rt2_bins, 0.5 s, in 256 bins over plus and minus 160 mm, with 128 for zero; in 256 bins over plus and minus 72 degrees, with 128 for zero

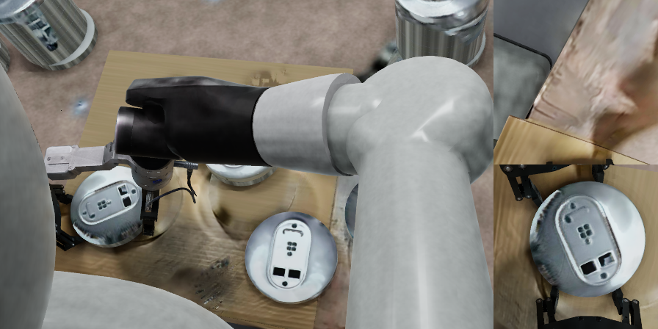R 323 161 13, -2 33 -95, 100 10 1, 69. L 285 293 15, 11 -21 -97, 90 44 1, 69. Camera 31 -196 869, 39 22 -89, 15 -97 -18

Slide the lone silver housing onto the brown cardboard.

0 128 128 133 128 128 128 20 128 129 133 128 128 128 46
